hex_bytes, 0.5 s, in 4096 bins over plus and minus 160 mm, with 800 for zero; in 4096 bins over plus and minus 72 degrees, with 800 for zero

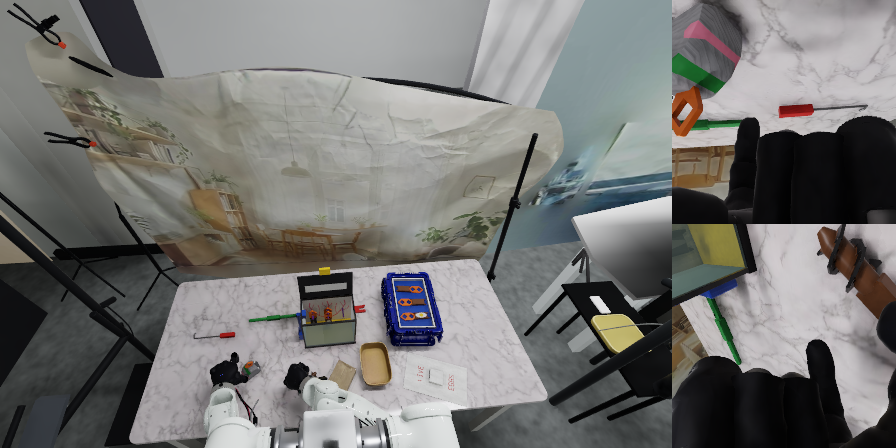R -156 1261 399, 11 99 13, 73 1 -68, 42, tips -24 -128 201, -11 -178 196, -30 -137 94, -13 -136 82, 2 -128 80. L -408 1254 431, 32 91 27, -65 0 76, 58, tips -51 131 192, -39 196 189, -29 139 86, -18 136 76, 1 131 70. Camera 1337, -1 71 70, 100 2 0

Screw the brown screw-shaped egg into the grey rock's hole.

76C828A6E8047F27F48FB8008008008008008008008008008008008008008008008867DB9D7800800800593800800800800800800800800800800800800800800800
